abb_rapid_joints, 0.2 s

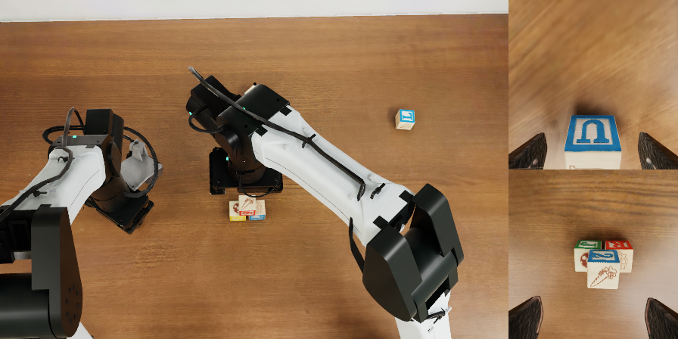R joints 41 119 107 -74 0 40, 312 30 121, 2 3 -100, 2 -100 -3, 66. L joints 0 105 61 -48 -1 35, 301 250 22, -3 0 -100, -57 -82 2, 66. Camera 18 45 888, 39 -4 -92, -3 -100 3
T_ROB_R: MoveAbsJ [40.7,119.4,106.6,-73.7,-0.1,40.5], vmax, fine, tool0;
T_ROB_R: g_MoveTo 65.8;
T_ROB_L: MoveAbsJ [-0.5,105.3,61.2,-47.5,-0.7,35.3], vmax, fine, tool0;
T_ROB_L: g_MoveTo 65.8;

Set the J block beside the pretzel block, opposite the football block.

T_ROB_R: MoveAbsJ [37.6,114.7,111.9,-79.1,0.4,37.8], vmax, fine, tool0;
T_ROB_R: g_MoveTo 66.4;
T_ROB_L: g_MoveTo 66.2;
